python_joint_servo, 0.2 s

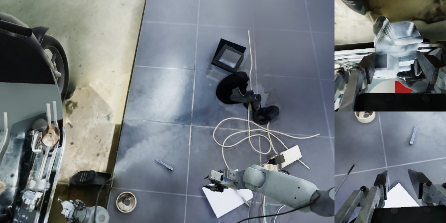R joints 27 24 -110 103 49 -1 -21, 343 -194 390, 12 56 -82, 97 -22 -1, 36. L joints 93 -66 -25 -114 114 9 80, 230 447 341, 19 63 -75, -97 24 -5, 62. Camera 79 -36 1670, 45 1 -89, -1 -100 -2
right.servo_j([0.464, 0.426, -1.916, 1.805, 0.847, -0.010, -0.360])
right.gripper.move(0.036)
left.servo_j([1.631, -1.157, -0.432, -1.991, 1.992, 0.163, 1.403])
left.gripper.move(0.062)

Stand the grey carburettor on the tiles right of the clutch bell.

left.servo_j([1.622, -1.196, -0.398, -1.999, 2.053, 0.085, 1.346])
left.gripper.move(0.020)
